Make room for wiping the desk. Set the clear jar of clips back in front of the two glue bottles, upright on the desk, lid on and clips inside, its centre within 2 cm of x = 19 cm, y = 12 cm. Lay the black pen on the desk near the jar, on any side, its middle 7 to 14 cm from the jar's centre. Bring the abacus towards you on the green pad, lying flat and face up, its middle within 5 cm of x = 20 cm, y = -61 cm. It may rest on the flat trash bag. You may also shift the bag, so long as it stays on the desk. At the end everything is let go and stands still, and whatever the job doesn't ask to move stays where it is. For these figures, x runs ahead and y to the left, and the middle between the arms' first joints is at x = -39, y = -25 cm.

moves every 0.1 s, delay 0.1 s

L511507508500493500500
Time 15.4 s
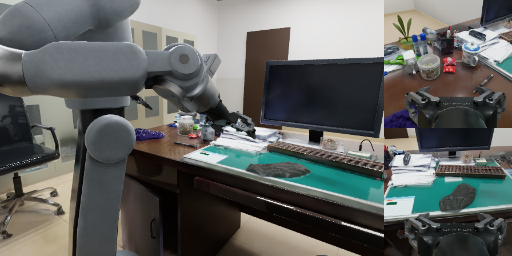C512 R530545406555559559572502430102e404503339 L451543553578558521528497404102e321497481

L521513516500486500500
L529514515500485499500e519530510
L529513516501485499500e519529514
L528516515500486499500
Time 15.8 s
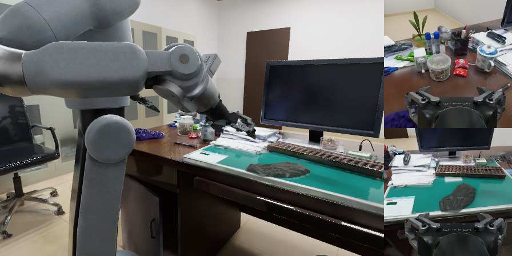C512 R530545406555559559572502430102e404503339 L458548561572558537546499411102e327507482

L529516515500485499500
L528517516500484500500e526528525
L528516514500485500500e528527526
L517511508500492500500
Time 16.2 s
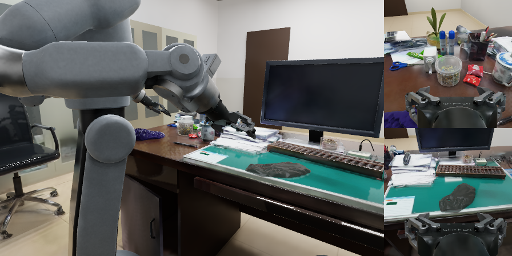C512 R530545406555559559572502430102e404503339 L469555568562558553565499424102e338520488

L515510507499493499500
L514510511500491500500e524517509
L518510509500491500500e523515515
L511507506500495500500
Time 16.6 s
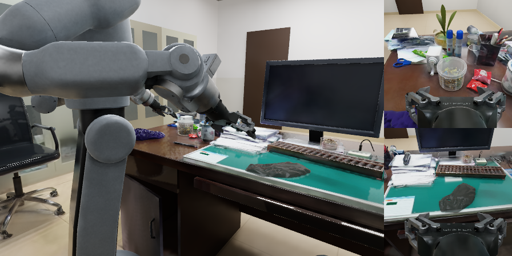C512 R530545406555559559572502430102e404503339 L475559572555558561575499433102e348527492

L510506504500496499500
L507506506500495500500e510505513
L508506504500496500500e507503520
L506504505500497500500
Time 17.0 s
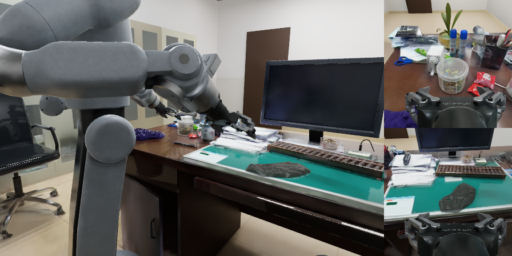C512 R530545406555559559572502430102e404503339 L478561575551557564579499439102e353530496

L506504502500497500500
L505503503500497500500e504500518
L505504502500497500500e501498525
L505502505
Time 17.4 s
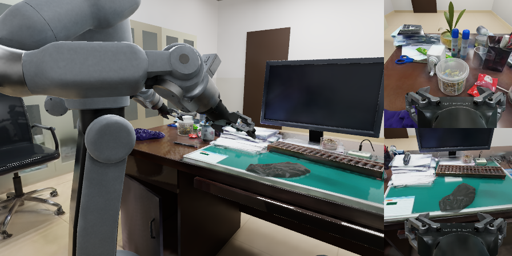C512 R530545406555559559572502430102e404503339 L480562576548557567582499443102e355531501

L505503501500499500500
L502501501
L501501500e499497511
Le498497512
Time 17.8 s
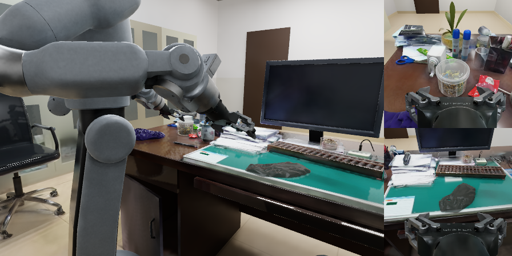C512 R530545406555559559572502430102e404503339 L482563577547557568583499444102e357531504

hold
hold
hold
hold
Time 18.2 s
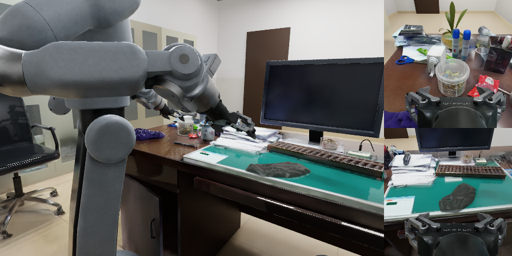C512 R530545406555559559572502430102e404503339 L482563577547557568583499444102e356530506

hold
hold
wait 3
L506508510
L513517519
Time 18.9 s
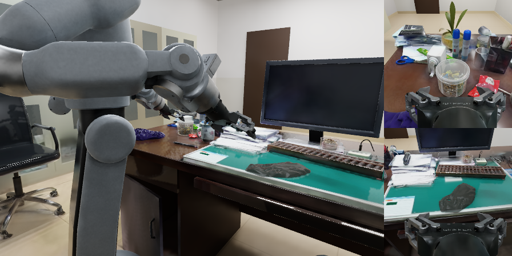C512 R530545406555559559572502430102e404503339 L482563577547557568583499444102e357530508

L515523525e515500527
L514522523e513498529
L508514516
L507513511
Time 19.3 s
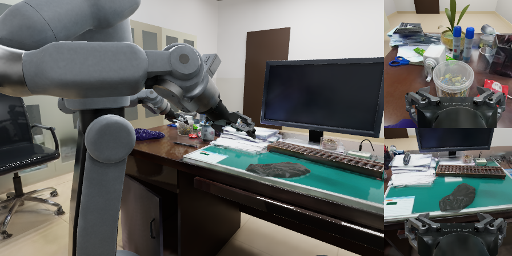C512 R530545406555559559572502430102e404503339 L488570586547557568583499444102e362531516

L508512511
L507511512e507496518
L506509510e505495519
L504507508
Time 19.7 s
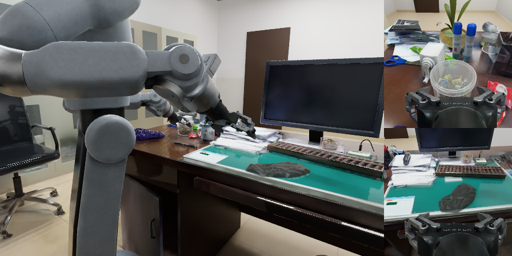C512 R530545406555559559572502430102e404503339 L491574590547557568583499444102e365530520

L503506505
L503505504
L503504504e502497510
L503504504e502496512
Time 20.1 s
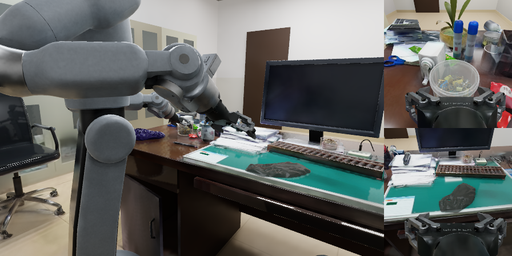C512 R530545406555559559572502430102e404503339 L493577592547557568583499444102e366530523

L502504505
L503504504
L502503502
hold
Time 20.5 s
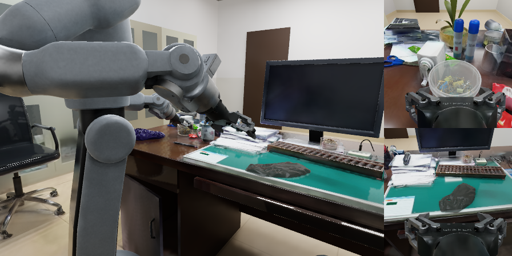C512 R530545406555559559572502430102e404503339 L494578594546557568583499444102e367529525

hold
hold
hold
L500500500500500500468
L500500500500500500468
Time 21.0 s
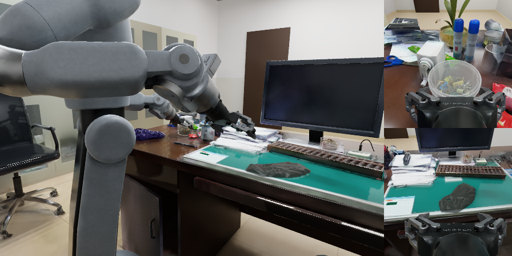C512 R530545406555559559572502430102e404503339 L494578594546557568583499444098e367529526

L500500500500500500477
L500500500500500500480
L500500500500500500480
L500500500500500500480
L500493500
L500486500
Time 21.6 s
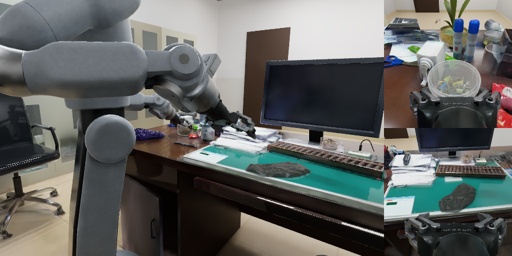C512 R530545406555559559572502430102e404503339 L494578594546557568583499444092e367529526

L501487501
L501491502
L500497502
L500497502
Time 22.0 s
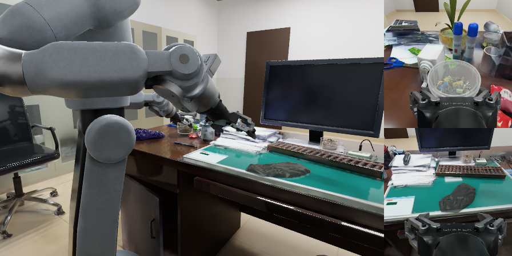C512 R530545406555559559572502430102e404503339 L494576593546557567583499444092e367529526

L500497502
L500497502
L501497501
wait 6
L511500504
L520500508
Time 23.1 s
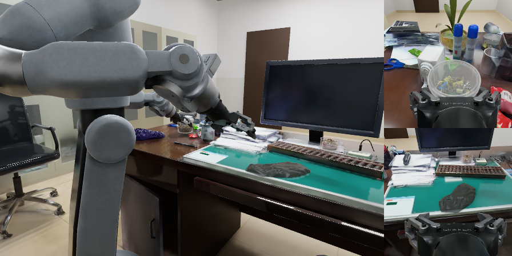C512 R530545406555559559572502430102e404503339 L495575594547557568583499444092e368529526

L517501506
L513504504
L513505503e513498511
L514503503e512497513
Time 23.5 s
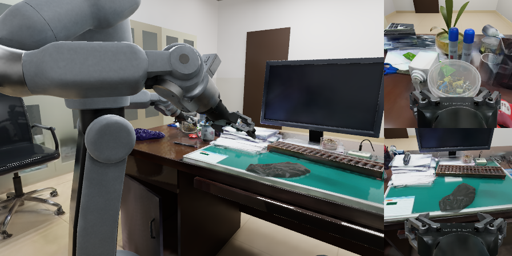C512 R530545406555559559572502430102e404503339 L501574597547557568583499444092e374530528

L509503504
L506503503
L504505501
L504507500
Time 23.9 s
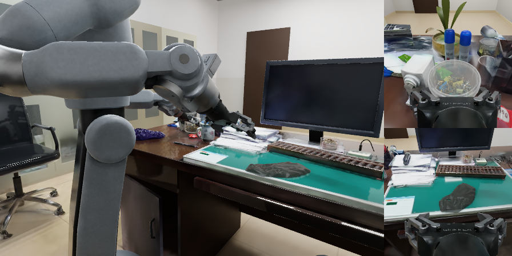C512 R530545406555559559572502430102e404503339 L505575598546557568583499444092e378529531

L503508499e503497506
L502508500e502497507
L502507501
L502506501
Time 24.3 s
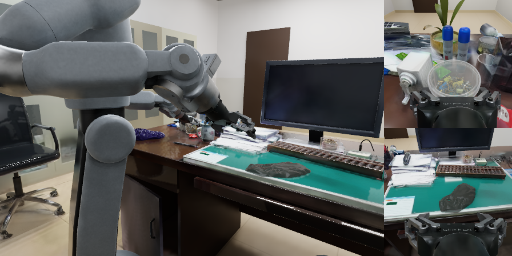C512 R530545406555559559572502430102e404503339 L506577598547557568583499444092e379529532

L501504500
L501502499
L501501498
L501501498
L501501498
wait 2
L500501499500500500514
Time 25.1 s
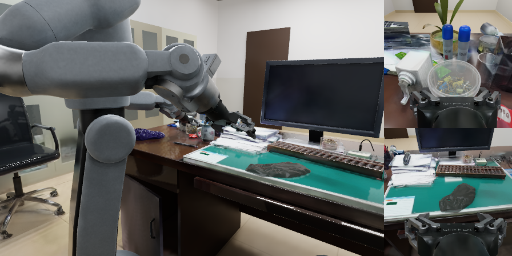C512 R530545406555559559572502430102e404503339 L506578599546557568583499444092e380529533

L500501499500500500511
L500501500499500500510
hold
hold
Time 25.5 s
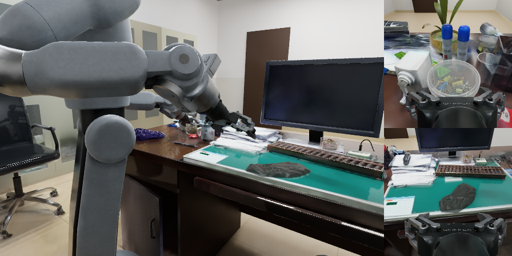C512 R530545406555559559572502430102e404503339 L507578598547557568583499444101e379529532

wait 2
L492492490
L486484480
L485478474
L485476474
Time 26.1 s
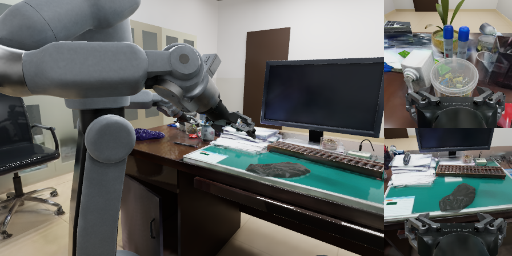C512 R530545406555559559572502430102e404503339 L503575593546558568583499444101e376529531

L486478474500502500500
L488480473500504501500
L492486474499511503500e477480518
L497491474497517504500e474469532
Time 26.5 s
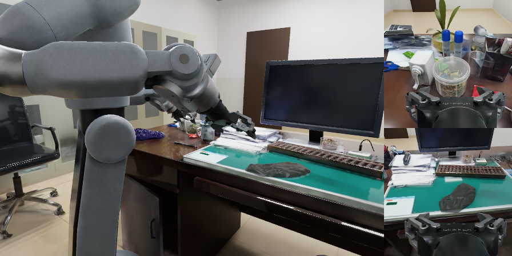C512 R530545406555559559572502430102e404503339 L497567583548559565580500440101e368526531

L498494477497519505500
L499496474497519505500
L498497476497519506500e486459536
L498497476497519506500e490454540
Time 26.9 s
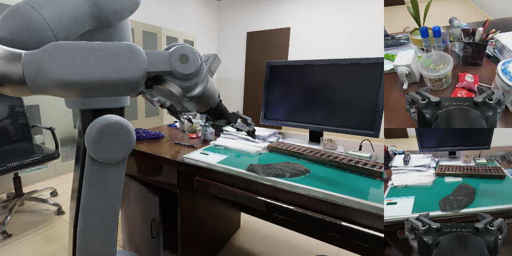C512 R530545406555559559572502430102e404503339 L497566572559566547561501421101e360513543

L499496478498519505500
L499498475497519505500
L498499476497518506500e501459528
L498500476497518506500e506459528
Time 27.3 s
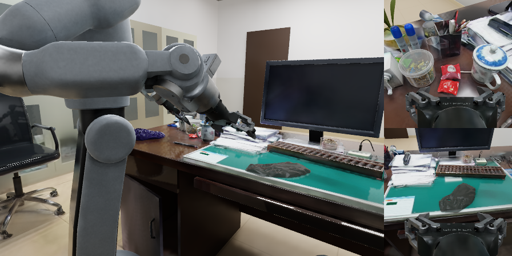C512 R530545406555559559572502430102e404503339 L496565562564572527537501407101e357498555

L498501478498519506500
L497504478499519506500
L498505480501518506500
L498506478501518507500e514487513
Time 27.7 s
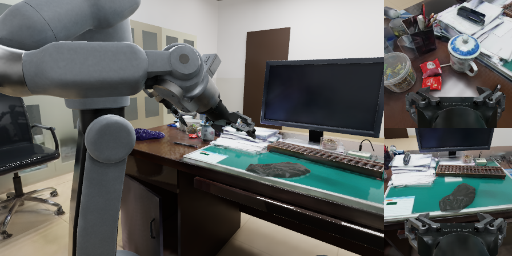C512 R530545406555559559572502430102e404503339 L496566551562578507510501401101e361486563

L498507478501518507500e520478518
L497507481502518507500
L496509480502519507500
L497509480502519507500
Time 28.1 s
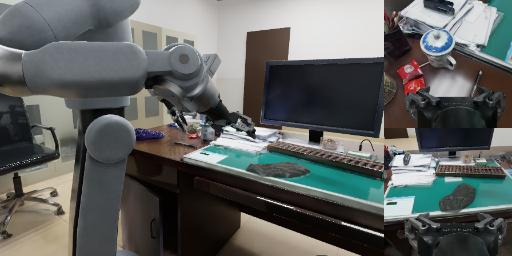C512 R530545406555559559572502430102e404503339 L495569540554583492483502401101e369479569

L497509482502517506500
L498507485502514505500
L498506486501511504500
L500503494501506502500
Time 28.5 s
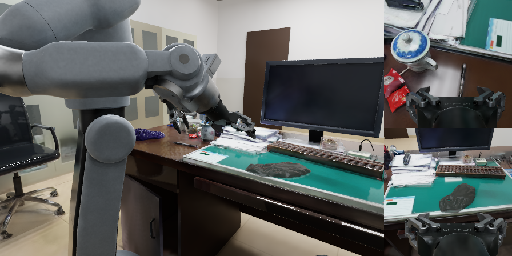C512 R530545406555559559572502430102e404503339 L494571532545588482461502408101e379472574

L499504495501505502500e512493504
L499504494501506503500e513493504
L500503493500506502500
L500502495500505502500
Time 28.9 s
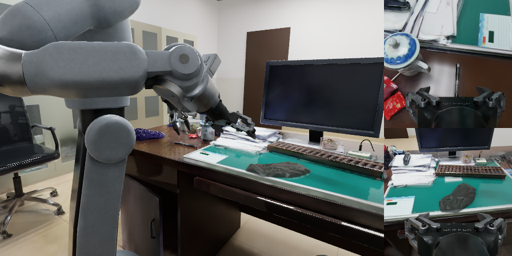C512 R530545406555559559572502430102e404503339 L493573529540589479453501412101e384470575

L499503495501505502500
L500502495501505501500
L499503494500504502500
L499502497
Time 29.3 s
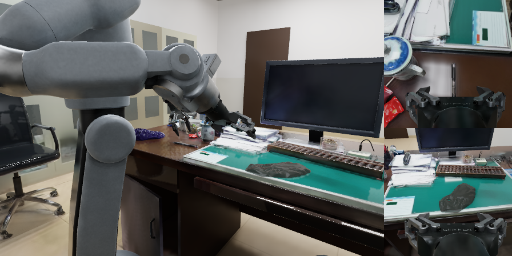C512 R530545406555559559572502430102e404503339 L493574526537590477447500415101e387469576

hold
L499501500500501500500e506490502
Le506490502
hold
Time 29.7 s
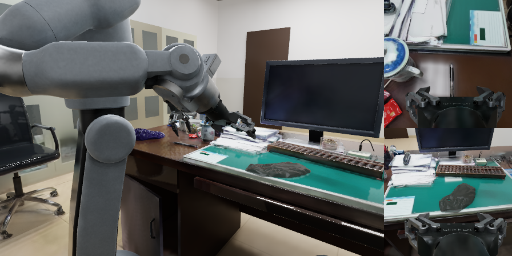C512 R530545406555559559572502430102e404503339 L493574526536590476445500416101e389467576

hold
hold
hold
hold
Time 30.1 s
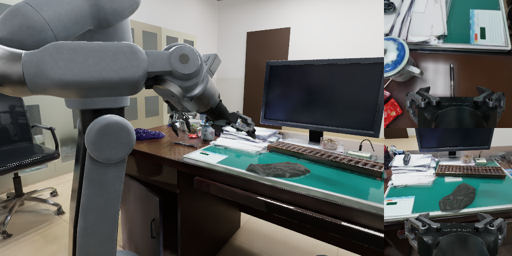C512 R530545406555559559572502430102e404503339 L493574526536590477445500416101e389467576

hold
hold
hold
L500509500500500500460
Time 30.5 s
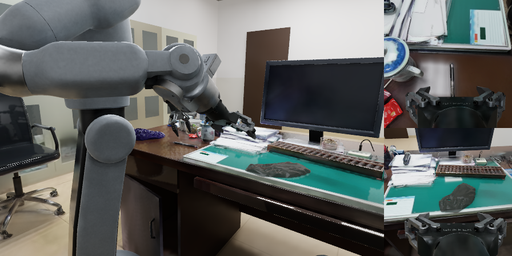C512 R530545406555559559572502430102e404503339 L493574526536590476445500417101e390467576

L501517500500500500460
L498519500500499501460
L499515501501499501464
L499511500500500500475e509496501
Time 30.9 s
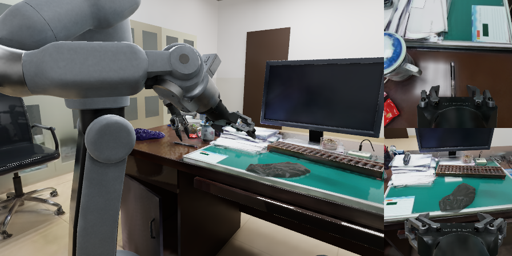C512 R530545406555559559572502430102e404503339 L493579526536590477445500416056e392468576

L499509500500500500486e509493502
L499508503
L500506500
L500506500
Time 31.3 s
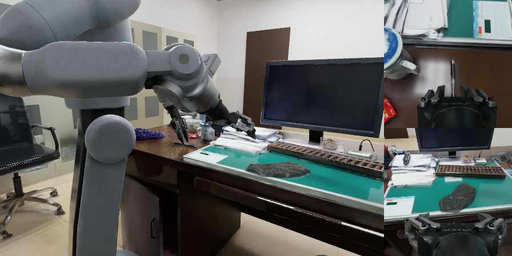C512 R530545406555559559572502430102e404503339 L494583526536590477446501416037e395467577

L499507500
L499508500e508495501
L499505500e509492501
L499502501
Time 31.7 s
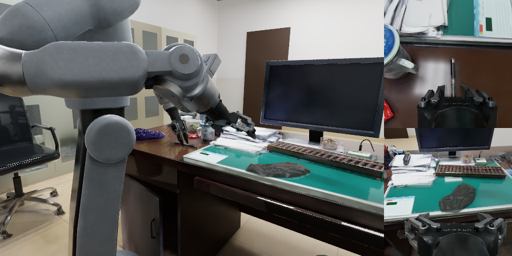C512 R530545406555559559572502430102e404503339 L493585525536590477446500416037e396467577

hold
hold
hold
hold
L500500500500500500464
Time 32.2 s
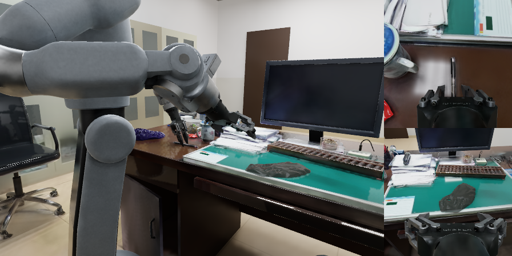C512 R530545406555559559572502430102e404503339 L493585526536591477446500416037e397466577

L500500500500500500464
L500500500500500500475
L500500500500500500491
L500500500500500500491
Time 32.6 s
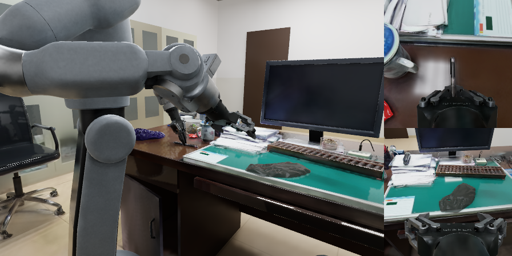C512 R530545406555559559572502430102e404503339 L493585526536591477446500416010e397466577

L500500500500500500491
L500482500
L500465500
L502472499
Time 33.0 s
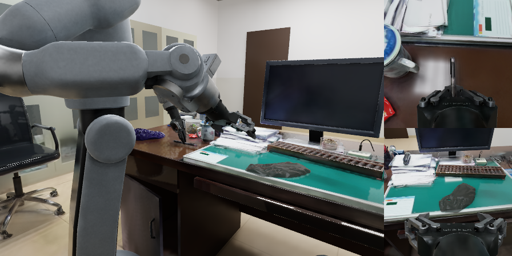C512 R530545406555559559572502430102e404503339 L493581526535591478446500416010e396465577

L501490498
L498500499
hold
hold
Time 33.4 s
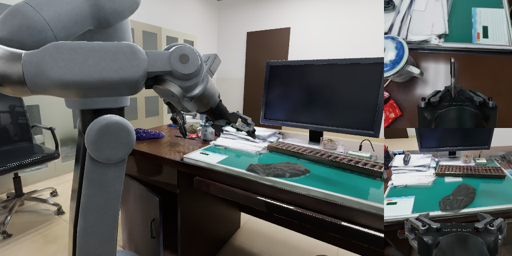C512 R530545406555559559572502430102e404503339 L494576526536590477446501416010e394462577

hold
hold
hold
hold
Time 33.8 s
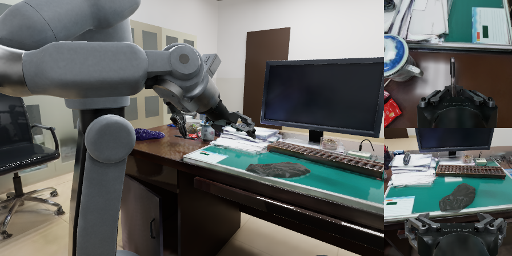C512 R530545406555559559572502430102e404503339 L494577526536591477446501416010e394462577

hold
L496500514500505500491
L492499528500511500491
L493500542501512500491
L494500541501512500491
L494501541501512500491
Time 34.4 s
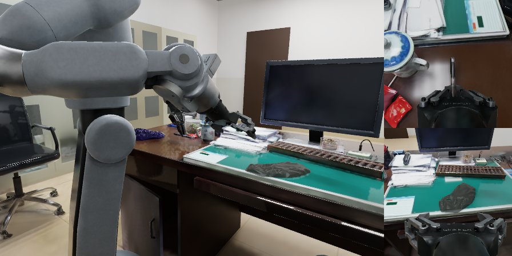C512 R530545406555559559572502430102e404503339 L491576533532590472434499425010e392460577

L493501541501513500491
L493501541501510500491
L494501540501508500491
L494502539501506500491
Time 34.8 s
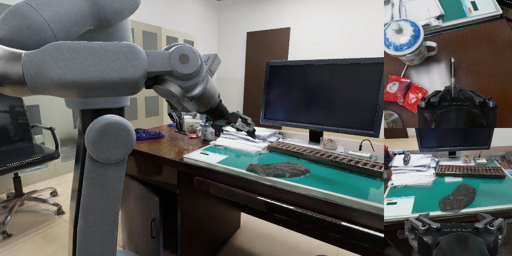C512 R530545406555559559572502430102e404503339 L487576549526590466421499439010e392458577

L494502540501504500491e499506500
L493502540501504500491e499507500
L494502537501503499491
L496502526
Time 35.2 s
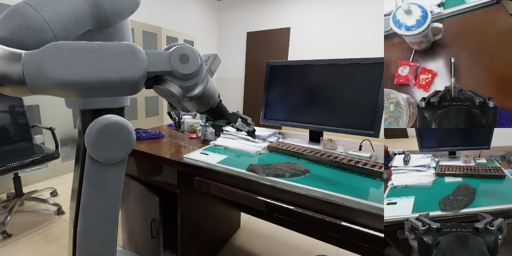C512 R530545406555559559572502430102e404503339 L484577562523590464417499445010e392459577

L497506518500502500491
L497509516500503500491
L497510518
L497508513501501501491
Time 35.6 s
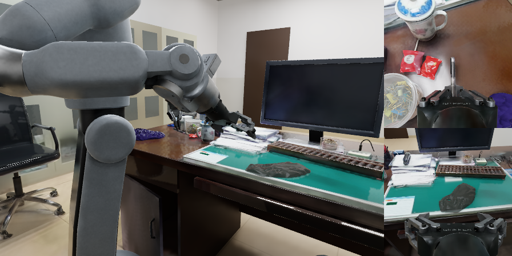C512 R530545406555559559572502430102e404503339 L483579571523590464415500447010e394460577

L499508506
L501509502
L500509501
L500508501
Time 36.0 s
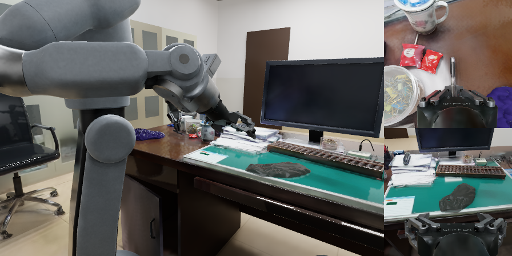C512 R530545406555559559572502430102e404503339 L482582574522591464415500448010e396461577

L501507500
L501507500
L501507500
L501505500
